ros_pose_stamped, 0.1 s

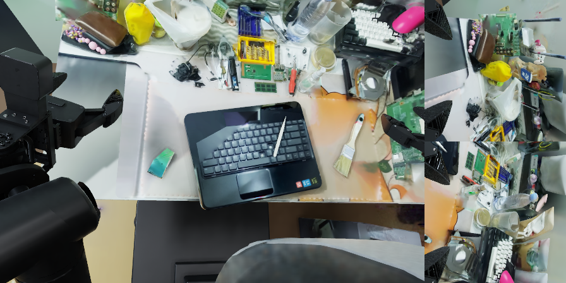R 368 -335 186, 77 22 -60, 26 -96 -1, 92. L 373 341 178, 78 -21 -59, -25 -97 2, 92. Camera 141 212 707, 23 -19 -95, 1 -98 20
right_pose: {position: {x: 0.3683, y: -0.3346, z: 0.1859}, orientation: {x: -0.886, y: -0.116, z: -0.444, w: 0.066}}
right_gripper: {position: 0.0924}
left_pose: {position: {x: 0.3733, y: 0.3415, z: 0.1780}, orientation: {x: 0.886, y: -0.108, z: 0.446, w: 0.066}}
left_gripper: {position: 0.0924}

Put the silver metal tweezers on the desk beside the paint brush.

right_pose: {position: {x: 0.3682, y: -0.3301, z: 0.1846}, orientation: {x: -0.883, y: -0.138, z: -0.443, w: 0.077}}
right_gripper: {position: 0.0602}
